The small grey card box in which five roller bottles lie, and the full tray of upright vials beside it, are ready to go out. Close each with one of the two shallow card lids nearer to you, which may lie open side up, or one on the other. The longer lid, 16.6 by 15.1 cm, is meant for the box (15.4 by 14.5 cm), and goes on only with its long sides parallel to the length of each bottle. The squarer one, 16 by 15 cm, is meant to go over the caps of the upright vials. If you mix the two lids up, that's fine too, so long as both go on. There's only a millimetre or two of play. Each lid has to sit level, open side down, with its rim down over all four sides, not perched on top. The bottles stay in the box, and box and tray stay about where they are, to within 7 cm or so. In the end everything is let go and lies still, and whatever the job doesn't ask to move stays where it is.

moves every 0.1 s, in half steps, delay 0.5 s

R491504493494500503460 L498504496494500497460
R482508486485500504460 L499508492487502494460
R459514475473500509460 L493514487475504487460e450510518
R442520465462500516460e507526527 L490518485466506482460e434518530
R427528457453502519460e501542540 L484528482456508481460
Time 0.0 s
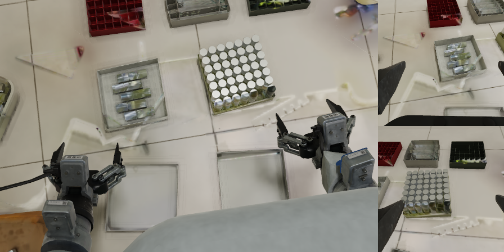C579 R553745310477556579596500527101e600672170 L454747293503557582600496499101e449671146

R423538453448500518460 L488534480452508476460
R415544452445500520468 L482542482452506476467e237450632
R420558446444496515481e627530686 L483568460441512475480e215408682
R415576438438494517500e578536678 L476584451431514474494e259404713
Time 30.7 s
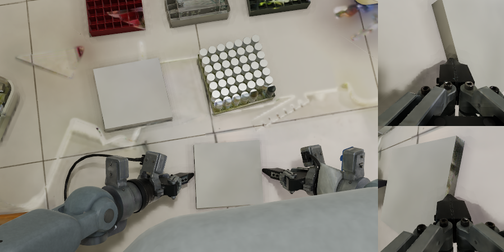C579 R543802285434570528575560527000e627680217 L504804282566569531575438478000e403686221

R492422537500494498500 L522416537500494500500
R494424564500494496500e519482522 L523416557502492502500
R496432588503492494500e512494538 L525422579504490502500
R495440594503492494500 L525430581502488502500
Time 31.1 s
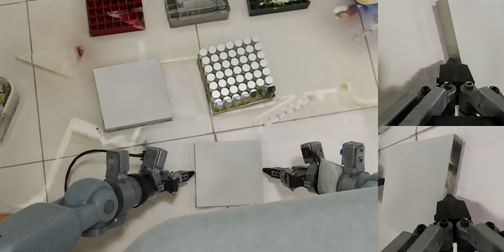C579 R543800285434571525575561524000e628679218 L504802283565570528576438480000e403685222

R498454602505492495500 L528444588504486504500e529526513
R500464605507490493500 L530452590507486507500e539534515
R502478605509490493500e494504582 L532464590507486507500
R498486602509492495500e492502588 L528476590505486507500
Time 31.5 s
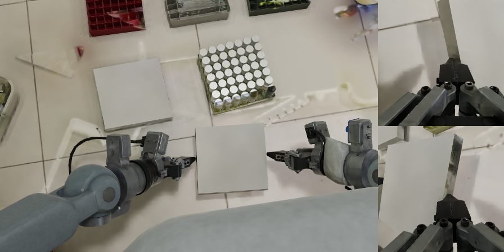C579 R543786294436573522576559527000e633674221 L504788291561573531579441485000e400682222

R501500597507492493500 L525486594505486505500
R499508593507492493500 L523494591505486505500
R497514580506492497500 L517504579507488507500
R500518568506494497500e480498568 L518506567507490505500e554528521
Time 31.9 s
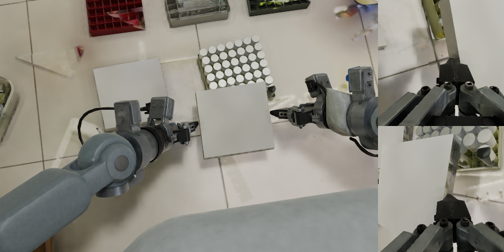C579 R544777316439576522578553534000e632676233 L506780309551576539584447492000e404686225

R498524538e490492553 L515512540504494502500e541522509
R498524516502496498500 L514514522502496500500
R496518498 L509510505
R495510491 L510502499
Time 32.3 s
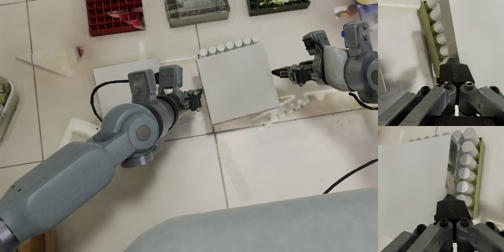C579 R546776338442577524578546542000e629677248 L508779327542577547588453499000e413692233

R495506491 L510498499
R495506491 L510498499
R495506491 L510496497
R495506491 L510496499
